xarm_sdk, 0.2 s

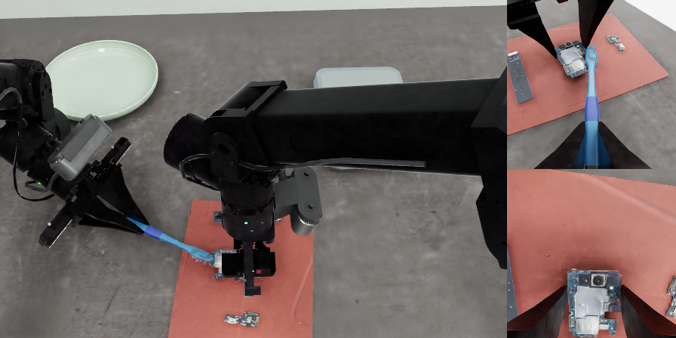R 255 5 23, -1 0 -100, -100 5 1, 42. L 299 143 52, -41 -75 -52, -86 50 -5, 10. Camera -75 21 612, 63 -5 -78, -7 -100 0
right.set_servo_cartesian([255.1, 5.2, 23.3, 179.3, 0.0, -92.6])
right.set_gripper_position(408)
left.set_servo_cartesian([298.8, 142.9, 52.0, -174.8, -58.6, -124.6])
left.set_gripper_position(92)

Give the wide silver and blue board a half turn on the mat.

right.set_servo_cartesian([255.4, 3.8, 26.1, 179.3, 0.0, -61.2])
right.set_gripper_position(360)
left.set_servo_cartesian([297.0, 143.6, 49.3, -176.5, -58.6, -123.5])
left.set_gripper_position(0)
